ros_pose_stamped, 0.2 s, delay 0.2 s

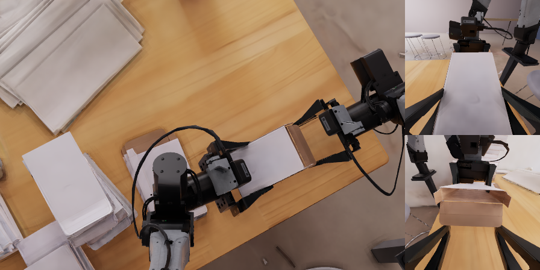R 303 -164 62, 11 95 -30, 99 -10 4, 77. L 315 -59 80, -13 -97 -23, -99 13 2, 86. Camera 206 120 1264, 17 -11 -98, -52 -86 0
right_pose: {position: {x: 0.3030, y: -0.1645, z: 0.0615}, orientation: {x: -0.590, y: -0.548, z: -0.450, w: 0.386}}
right_gripper: {position: 0.0774}
left_pose: {position: {x: 0.3148, y: -0.0594, z: 0.0796}, orientation: {x: 0.522, y: -0.584, z: 0.405, w: 0.472}}
left_gripper: {position: 0.0865}

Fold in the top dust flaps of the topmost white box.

right_pose: {position: {x: 0.3053, y: -0.1756, z: 0.0897}, orientation: {x: -0.614, y: -0.558, z: -0.425, w: 0.362}}
right_gripper: {position: 0.0686}
left_pose: {position: {x: 0.3151, y: -0.0596, z: 0.0800}, orientation: {x: 0.522, y: -0.584, z: 0.405, w: 0.471}}
left_gripper: {position: 0.0831}
